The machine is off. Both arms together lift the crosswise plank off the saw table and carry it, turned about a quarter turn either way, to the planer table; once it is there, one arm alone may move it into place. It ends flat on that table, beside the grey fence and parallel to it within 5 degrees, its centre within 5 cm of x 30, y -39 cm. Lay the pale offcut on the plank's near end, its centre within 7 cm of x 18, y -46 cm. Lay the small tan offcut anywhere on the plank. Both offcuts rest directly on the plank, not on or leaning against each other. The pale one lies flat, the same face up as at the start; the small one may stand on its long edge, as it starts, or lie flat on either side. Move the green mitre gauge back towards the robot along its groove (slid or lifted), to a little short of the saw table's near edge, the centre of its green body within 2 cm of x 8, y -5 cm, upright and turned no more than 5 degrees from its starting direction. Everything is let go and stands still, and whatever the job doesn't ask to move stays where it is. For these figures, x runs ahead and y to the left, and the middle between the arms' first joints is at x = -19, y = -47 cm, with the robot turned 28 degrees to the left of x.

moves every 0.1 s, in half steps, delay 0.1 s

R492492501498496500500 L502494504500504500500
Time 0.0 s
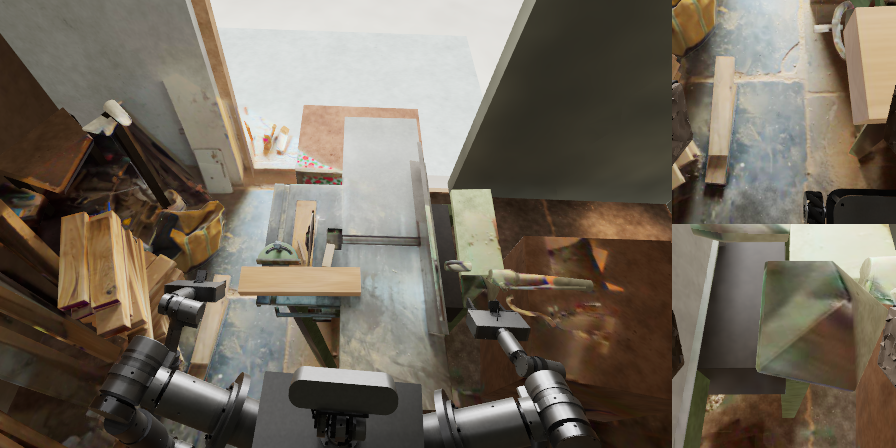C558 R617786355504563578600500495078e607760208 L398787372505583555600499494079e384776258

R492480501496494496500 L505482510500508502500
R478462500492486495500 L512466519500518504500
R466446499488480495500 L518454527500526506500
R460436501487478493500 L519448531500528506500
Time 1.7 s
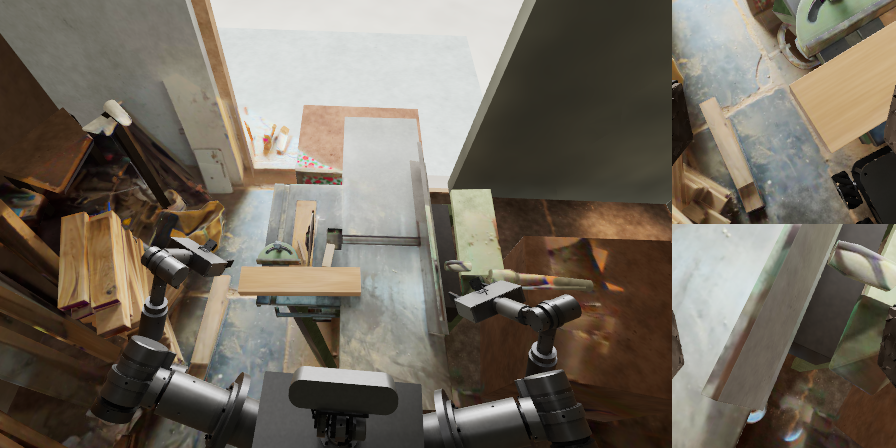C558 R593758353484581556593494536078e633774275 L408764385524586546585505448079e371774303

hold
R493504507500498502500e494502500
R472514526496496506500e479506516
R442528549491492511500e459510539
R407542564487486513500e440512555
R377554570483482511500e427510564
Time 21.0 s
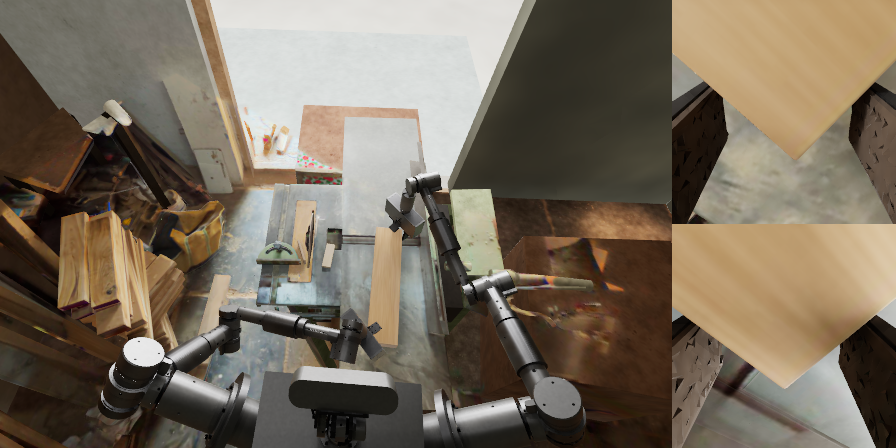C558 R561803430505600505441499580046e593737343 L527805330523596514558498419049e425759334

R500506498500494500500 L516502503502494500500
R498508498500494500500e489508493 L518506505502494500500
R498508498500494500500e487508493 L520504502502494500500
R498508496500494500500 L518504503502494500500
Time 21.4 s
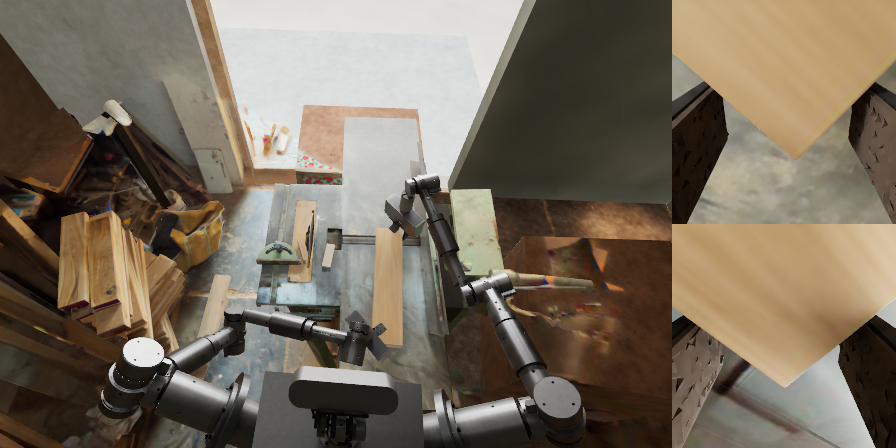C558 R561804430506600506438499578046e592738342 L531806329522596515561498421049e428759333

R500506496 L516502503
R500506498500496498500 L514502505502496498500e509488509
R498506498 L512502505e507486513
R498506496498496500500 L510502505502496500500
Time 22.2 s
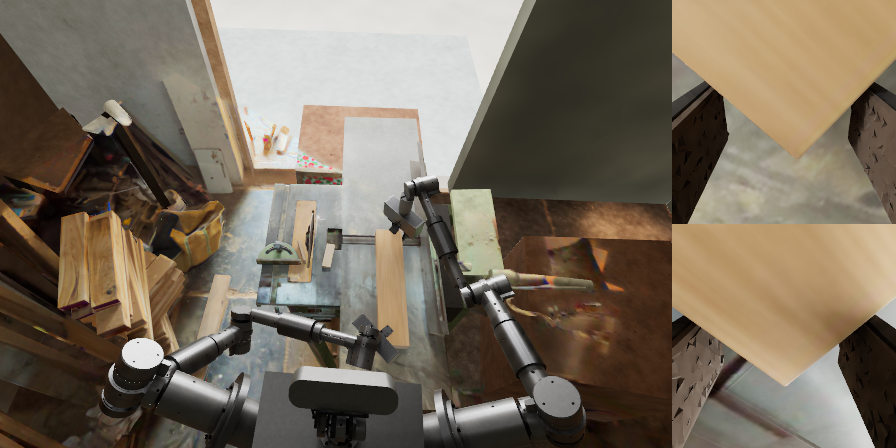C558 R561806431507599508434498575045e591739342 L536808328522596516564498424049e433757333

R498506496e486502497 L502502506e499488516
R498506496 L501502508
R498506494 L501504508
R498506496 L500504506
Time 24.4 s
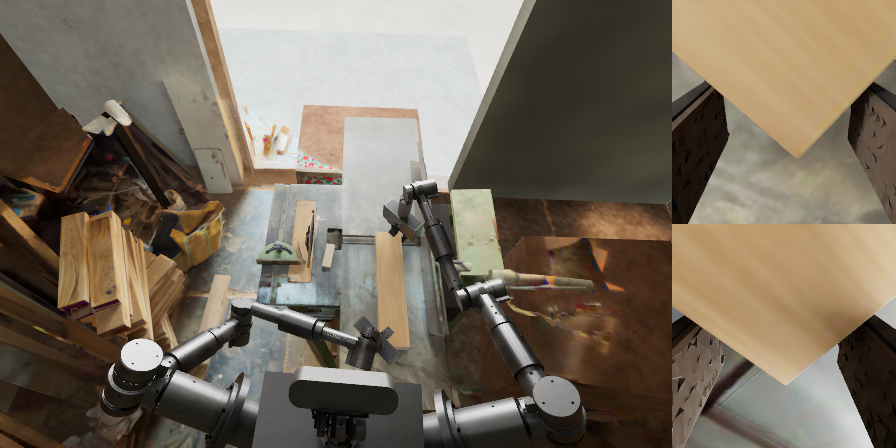C558 R561810431507599508433499575050e588740340 L537812329522596517565498424053e433753336

R497506508498500500523 L500500496502498498511
R501502508500500500520 L499500492500500498508
R500486506500500500505 L500488496
R500474500 L500476500
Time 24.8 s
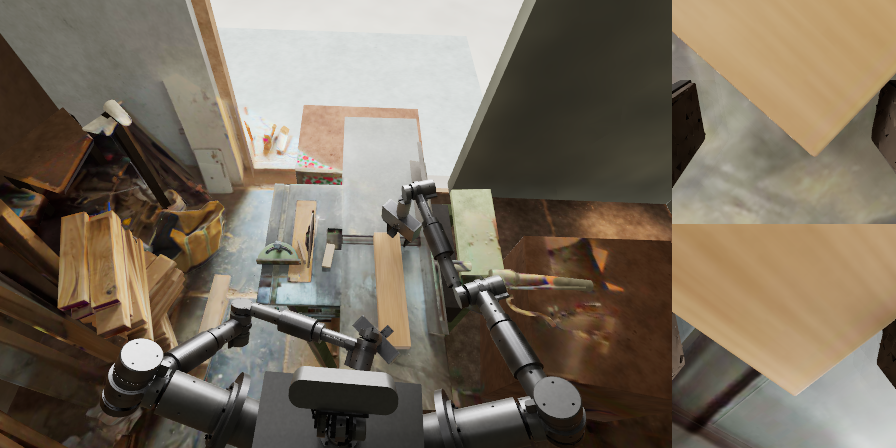C558 R561812431506600505433500574078e587738341 L537811329523596519566499425068e433753337

R504450498 L496450504500498500500e510478519
R510428495500502502500 L491428509500496500500e512472525
R525424486496506504500 L480422522502490500500
R540428479495508506500 L468424531502486500500
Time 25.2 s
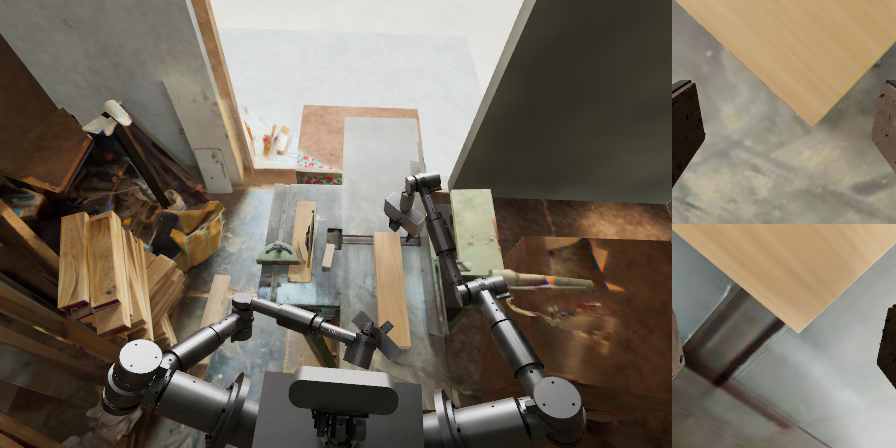C558 R562799430505600504434500575078e589737342 L535799331522596519568499427068e434750340

R544428478495510508500 L463426535500484500500
R546430476493512509500 L463428535500484500500
R525460488496506504500 L480460520500492500500
R506492498 L496490506
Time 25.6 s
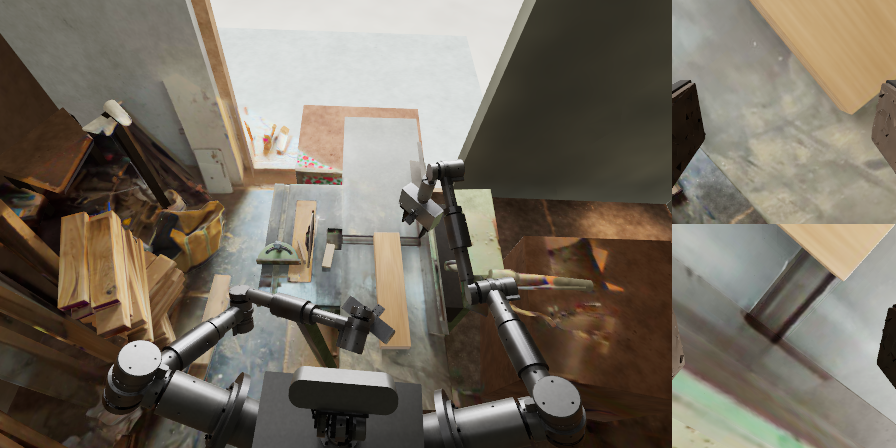C558 R571785426500600500439500579078e594737343 L528785337520596522576499435068e433747343

hold
hold
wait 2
L490504521500494500500e486502505
L462518579498482498500e449508514
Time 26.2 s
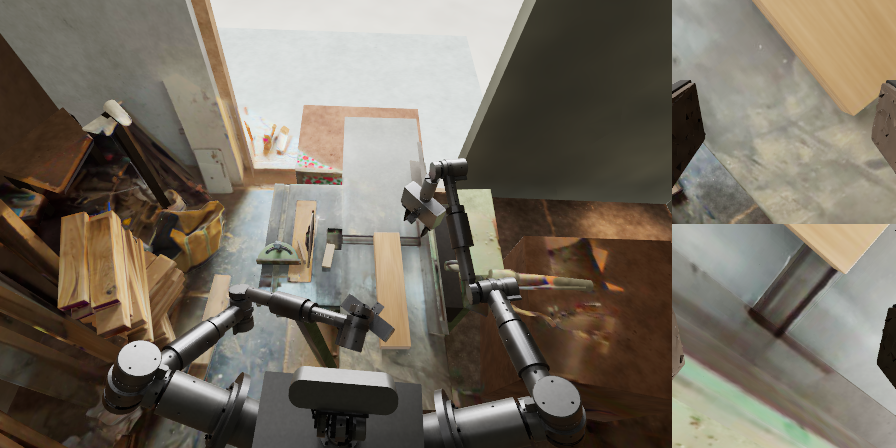C558 R571784425500600500439500580078e595737343 L527784338519596522576499435068e430747345

L420534649494468496500e402514524
L368548701496456496500e362516525
L316554728500448498500e335510517
L271552725502444500500e324502502
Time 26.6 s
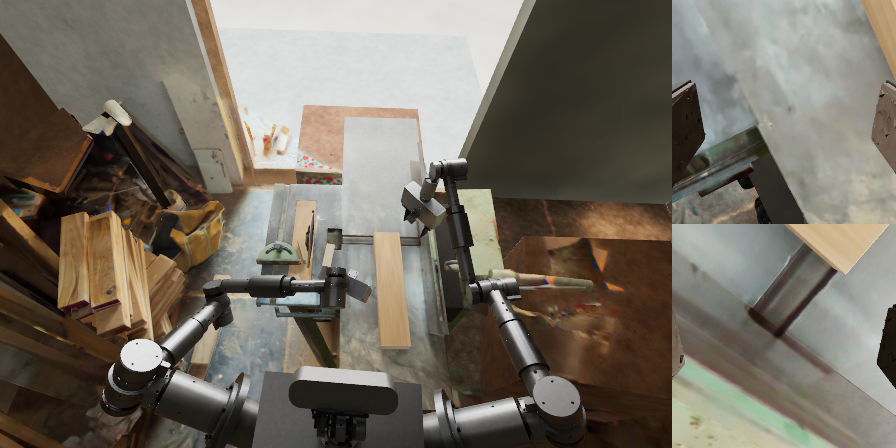C558 R571784425500600500439500579078e595737343 L507792372516596524590495457068e410749348

L247542703506448502500e328492488
L252528664508456505500e348484478
L293514617506466505500e386482477
L369504565504480504500e430486484
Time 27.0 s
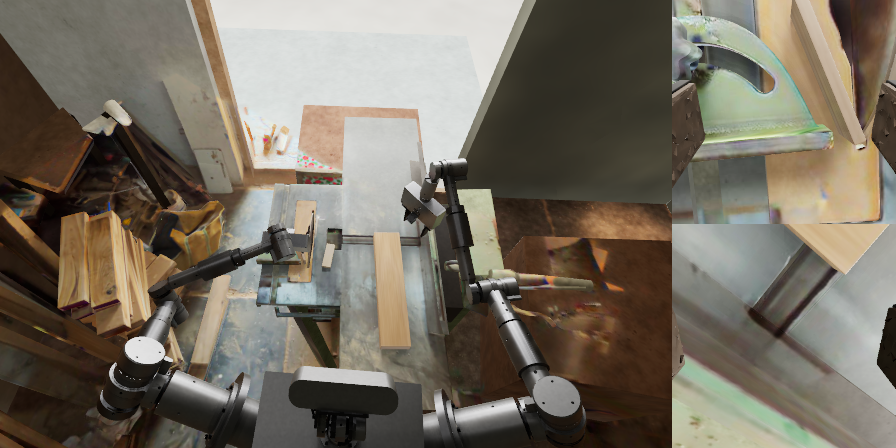C558 R571784425500600500439500579078e595737343 L456799413504594532600498492068e377747347

L452500524502492502500e473494494
L492502503
hold
hold
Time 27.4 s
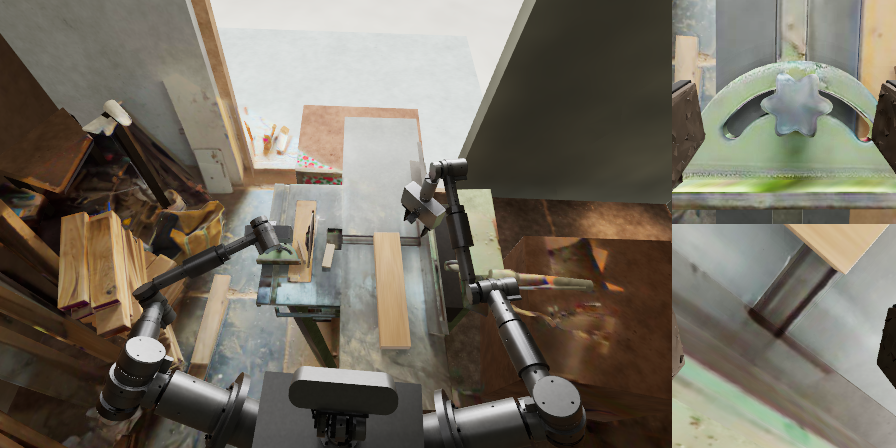C558 R571784425500600500439500579078e595737343 L444799419501594534600500498068e369746345

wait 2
L502508504500500500495
L504514506500500500495
L506514504500500500494
L506514504500500500495
L504512502
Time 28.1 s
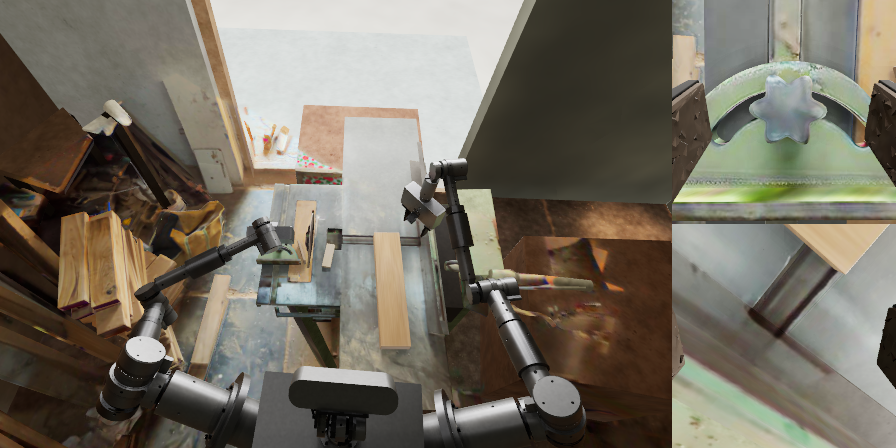C558 R571784425500600500439500579078e595737343 L446802419501594534600499498062e370746345

L502510502500500500495
L500510500500500500495
L500510500500500500492
L500510500500500500493
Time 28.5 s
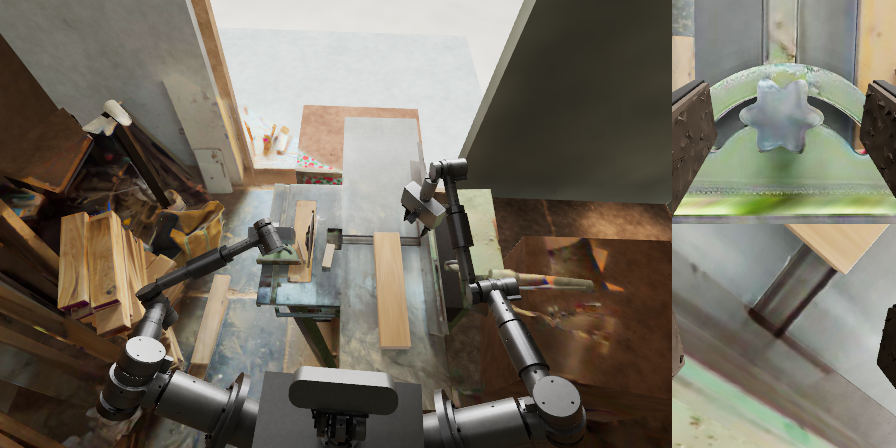C558 R571784425500600500439500579078e595737343 L446804420501594534600499498056e371747345

L500508500
L500508500
L502508500
L502506500
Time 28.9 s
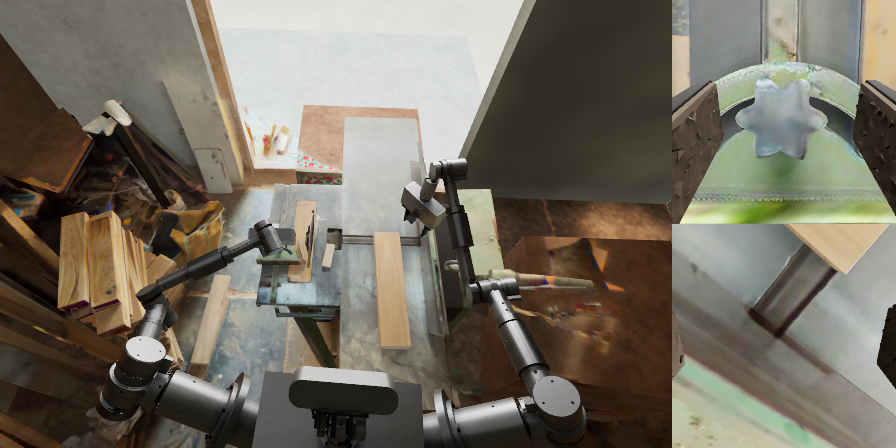C558 R571784425500600500439500579078e595737343 L446806420501594534600499498053e371747344

L500506500
L500506500
L500506500
L500506500
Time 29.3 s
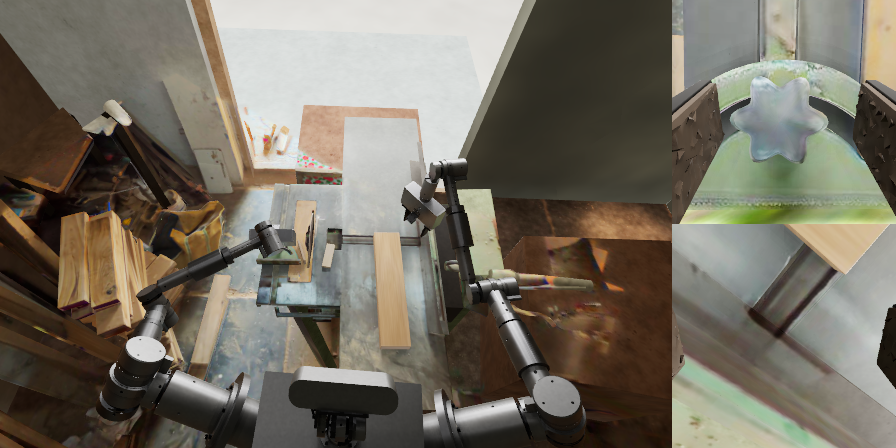C558 R571784425500600500439500579078e595737343 L447807420501594534600499498053e371748344

L500506500
L500506500
L500506500
L500506500
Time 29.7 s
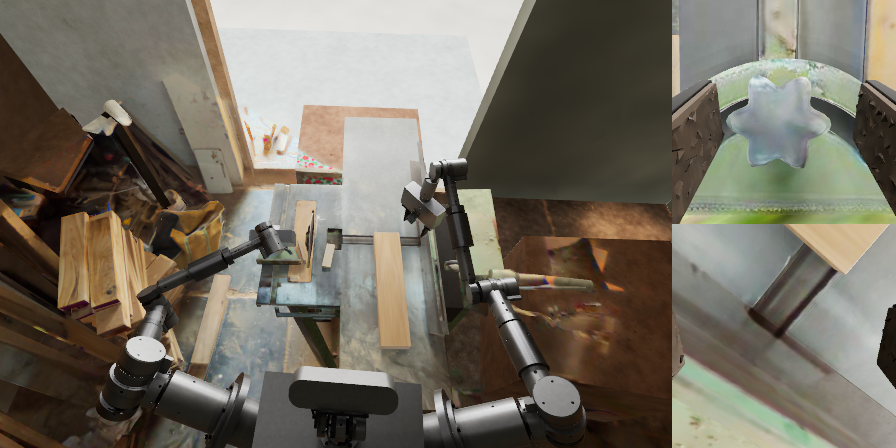C558 R571784425500600500439500579078e595737343 L447808420501594534600499498053e371748344

L500506500
L500502500500500500495
L500500500500500500495
L500500500500500500490
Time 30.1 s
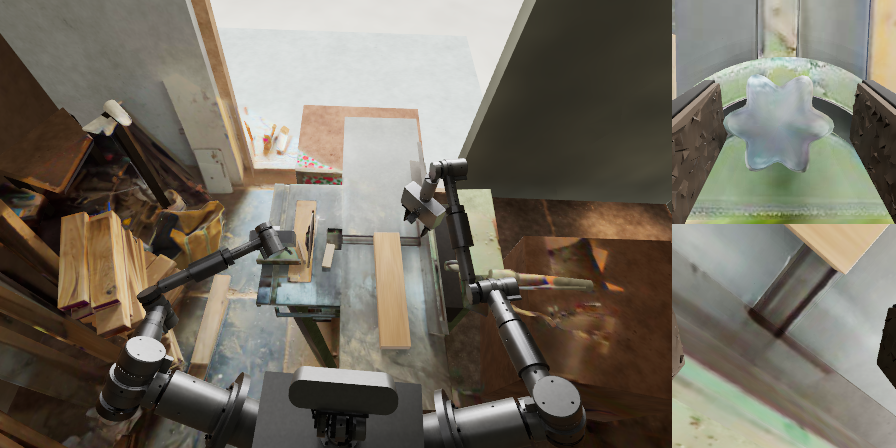C558 R571784425500600500439500579078e595737343 L447809420501594534600499498050e371748343

L500500500500500500490
L500500500500500500490
L500500500500500500490
L502500500500500500490
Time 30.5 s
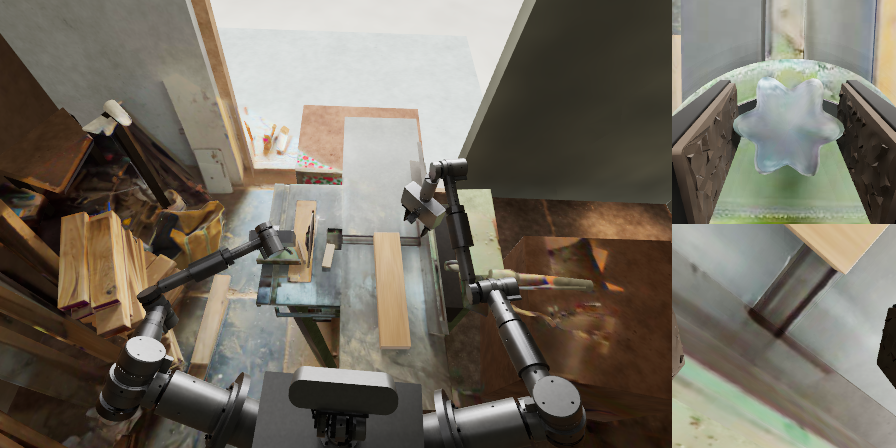C558 R571784425500600500439500579078e595737343 L446809420501594534600500499038e371748343

L500500500500500500495
L500500500500500500495
L500500500500500500495
L500500500500500500505
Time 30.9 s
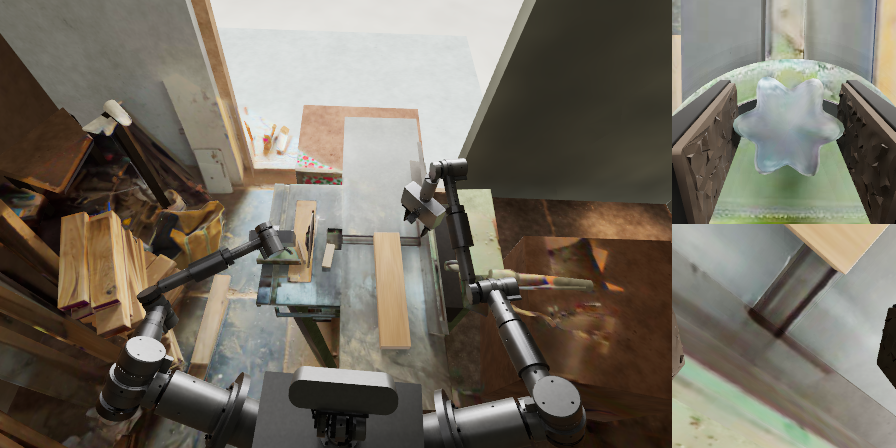C558 R571784425500600500439500579078e595737343 L446809420501594534600500499038e371748343

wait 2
L499500488
L500500476
L500500472
L498500472
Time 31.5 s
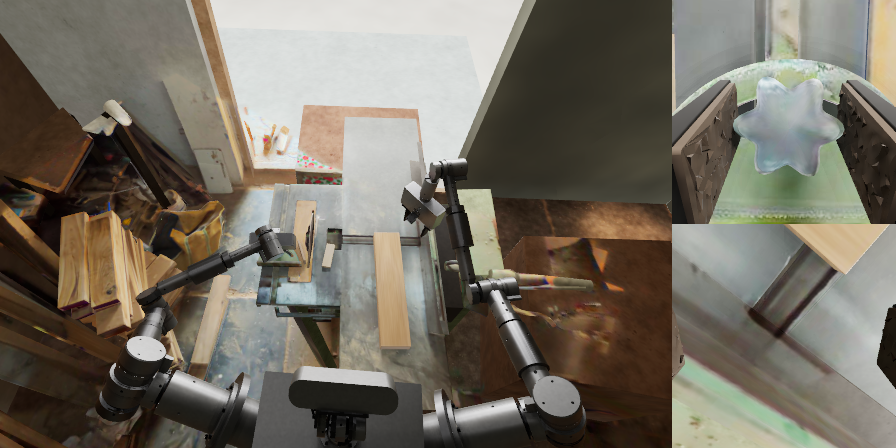C558 R571784425500600500439500579078e595737343 L447809417501594534600499498038e370749342

L498502472
L498502472
L498502478
L498500478
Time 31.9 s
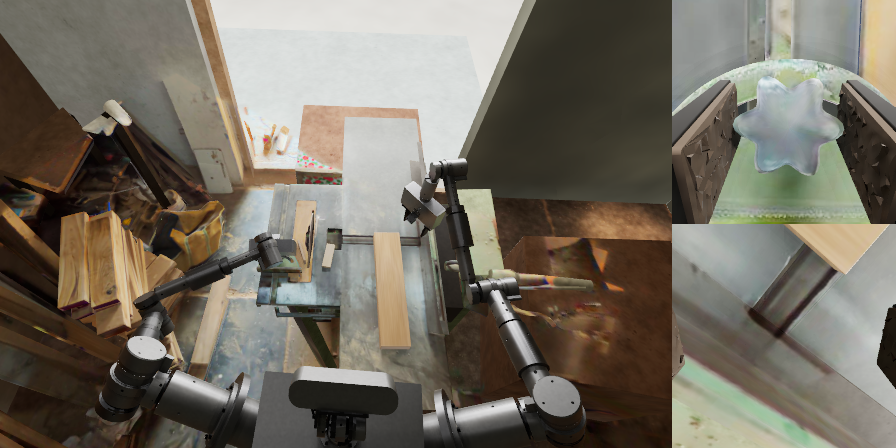C558 R571784425500600500439500579078e595737343 L447809411502594534600499498038e369751340

L498500474
L498500472
L498500472
L498500474
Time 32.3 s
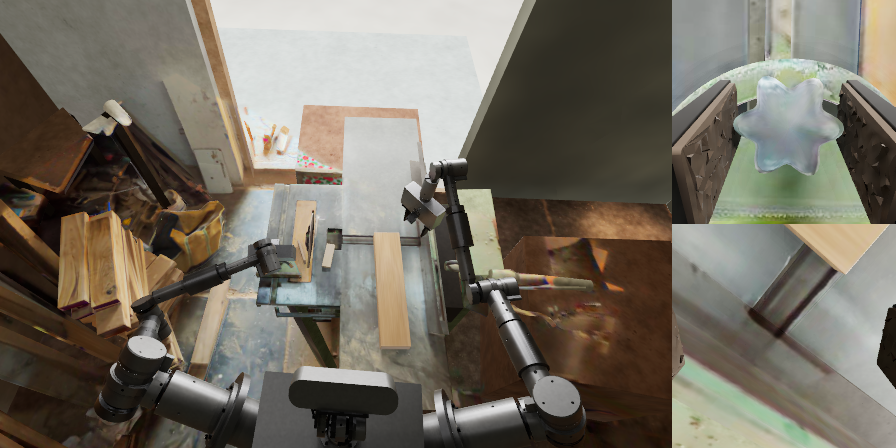C558 R571784425500600500439500579078e595737343 L447809406502594534600499498038e367752337

L498500476
L496502476
L497500486
L499500488
